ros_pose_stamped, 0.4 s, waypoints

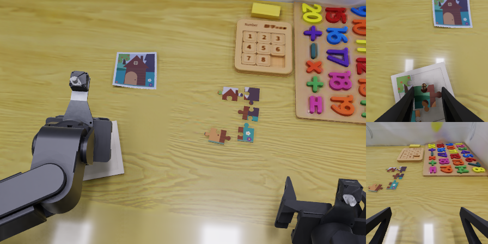R 387 -223 78, 93 1 -36, 0 -100 -3, 99. L 466 165 53, 57 2 -82, 2 -100 -2, 39. Camera 108 -27 760, 49 4 -87, 8 -100 0
right_pose: {position: {x: 0.3869, y: -0.2227, z: 0.0785}, orientation: {x: -0.825, y: 0.006, z: -0.565, w: 0.013}}
right_gripper: {position: 0.0995}
left_pose: {position: {x: 0.4664, y: 0.1651, z: 0.0526}, orientation: {x: -0.954, y: -0.006, z: -0.300, w: 0.010}}
left_gripper: {position: 0.0387}

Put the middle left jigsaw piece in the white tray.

right_pose: {position: {x: 0.3872, y: -0.2226, z: 0.0787}, orientation: {x: -0.825, y: 0.006, z: -0.565, w: 0.013}}
right_gripper: {position: 0.0997}
left_pose: {position: {x: 0.4519, y: 0.1875, z: 0.0407}, orientation: {x: -0.952, y: -0.044, z: -0.303, w: 0.016}}
left_gripper: {position: 0.0344}
